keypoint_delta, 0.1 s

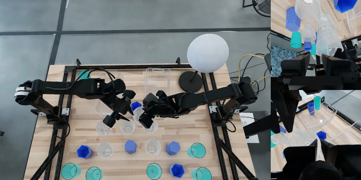R 40 807 287, -59 75 30, 54 9 83, 7. L -32 778 236, 62 70 -36, 56 -7 82, 29. Camera 1018, -1 90 43, 100 1 0

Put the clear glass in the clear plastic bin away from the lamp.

R495498500503500508497499496 L505500497496501499501502507
